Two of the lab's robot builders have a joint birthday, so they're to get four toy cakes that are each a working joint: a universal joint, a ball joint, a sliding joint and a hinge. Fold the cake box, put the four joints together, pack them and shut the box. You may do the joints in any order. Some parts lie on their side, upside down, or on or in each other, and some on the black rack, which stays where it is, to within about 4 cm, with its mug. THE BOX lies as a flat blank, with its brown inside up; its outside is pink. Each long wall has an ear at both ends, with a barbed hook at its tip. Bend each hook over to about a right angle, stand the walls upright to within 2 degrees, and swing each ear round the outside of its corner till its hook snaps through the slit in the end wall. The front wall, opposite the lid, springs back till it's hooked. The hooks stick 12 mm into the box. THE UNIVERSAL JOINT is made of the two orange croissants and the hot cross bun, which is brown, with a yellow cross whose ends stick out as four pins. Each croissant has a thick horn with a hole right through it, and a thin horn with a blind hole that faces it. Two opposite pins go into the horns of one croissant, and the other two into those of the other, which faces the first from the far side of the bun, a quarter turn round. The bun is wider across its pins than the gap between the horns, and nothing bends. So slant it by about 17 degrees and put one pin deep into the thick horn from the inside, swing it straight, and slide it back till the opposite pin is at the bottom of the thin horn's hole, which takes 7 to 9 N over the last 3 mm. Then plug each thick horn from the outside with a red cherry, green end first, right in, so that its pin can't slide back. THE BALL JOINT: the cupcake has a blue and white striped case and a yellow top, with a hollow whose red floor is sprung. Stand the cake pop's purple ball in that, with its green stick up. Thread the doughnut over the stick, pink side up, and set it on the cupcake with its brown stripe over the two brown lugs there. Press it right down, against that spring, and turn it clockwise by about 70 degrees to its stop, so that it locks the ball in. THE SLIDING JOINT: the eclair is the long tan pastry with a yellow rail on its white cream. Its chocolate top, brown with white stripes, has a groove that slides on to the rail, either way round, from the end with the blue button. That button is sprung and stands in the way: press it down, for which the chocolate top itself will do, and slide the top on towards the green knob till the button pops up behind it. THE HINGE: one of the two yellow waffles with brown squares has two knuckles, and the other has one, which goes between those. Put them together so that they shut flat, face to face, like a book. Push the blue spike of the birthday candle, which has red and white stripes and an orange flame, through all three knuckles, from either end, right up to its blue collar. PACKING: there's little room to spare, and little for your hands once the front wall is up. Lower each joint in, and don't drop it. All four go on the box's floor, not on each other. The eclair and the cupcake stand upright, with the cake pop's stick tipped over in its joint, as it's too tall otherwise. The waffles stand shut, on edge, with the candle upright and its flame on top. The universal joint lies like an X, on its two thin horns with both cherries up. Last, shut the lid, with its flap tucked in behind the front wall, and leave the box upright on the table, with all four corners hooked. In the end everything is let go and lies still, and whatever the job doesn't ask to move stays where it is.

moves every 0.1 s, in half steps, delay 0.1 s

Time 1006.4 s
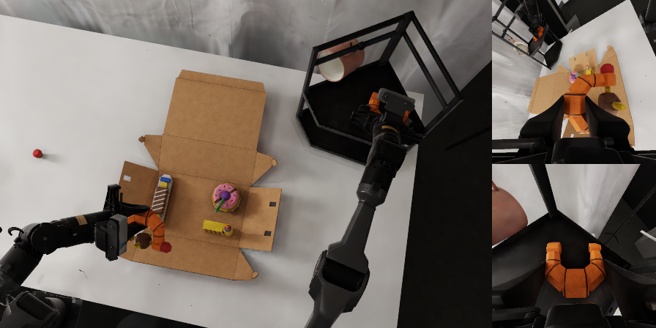C574 R586771362525571565593500464096 L446761297573561530490553416036

hold
hold
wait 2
R498474498
R498444498
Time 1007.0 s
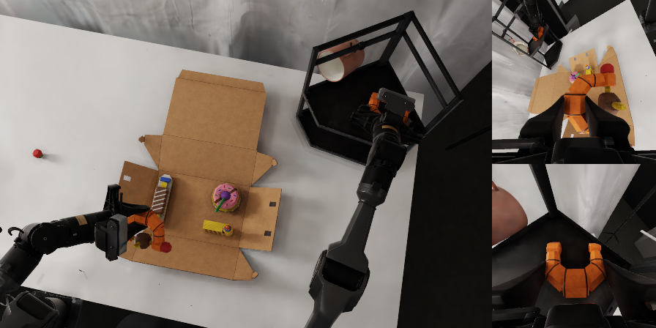C574 R585771362525572565593500464096 L446761297573561530490553416036

R494430477499510494490
R492428457497522490490
R500434434498530480490
R504434420501534474490
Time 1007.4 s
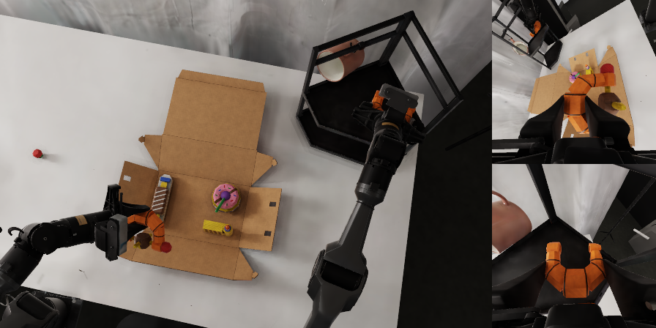C574 R585761357534573560590495456096 L446761297573561530490553416036

R512438415507530467490
R520438420512524463490
R517454447511514471490
R517462451513506471490
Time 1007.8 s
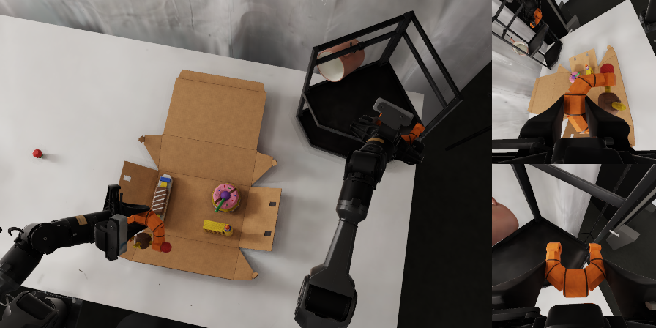C574 R586753343554564554580480443096 L446761297573561530490553416036

R513470447513500469490
R508486442513490467490
R503496444513480465490
R491522453509470473490
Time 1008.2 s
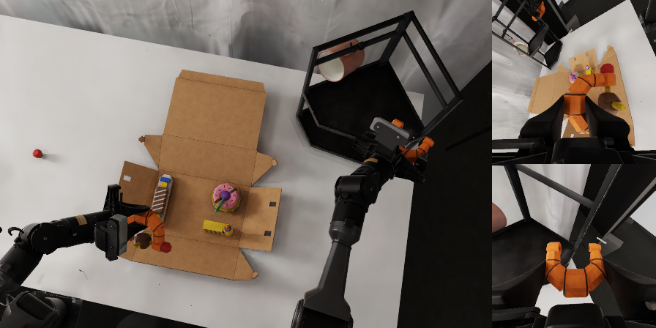C574 R588753334562552558577470444096 L446761297573561530490553416036

R486544456504466480490
R485542466499470488490
R479548470496472496490
R475554469496472502490
